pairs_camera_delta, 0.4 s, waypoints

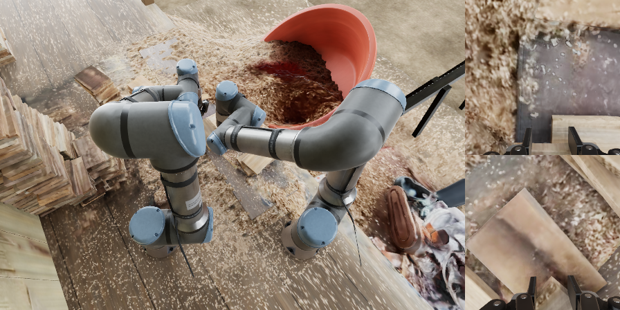R -35 -73 1110, -5 48 88, -15 86 -48, 36. L -167 -161 1155, 0 50 87, 80 -52 30, 42. Camera 984, 2 -48 -88

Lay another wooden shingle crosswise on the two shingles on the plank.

R: position x=+3 y=-2 z=+0 rotation rx=+0.1 ry=+0.6 rz=+2.0 grip=-32 | L: position x=+11 y=-3 z=+4 rotation rx=-0.2 ry=+1.6 rz=+1.7 grip=+1
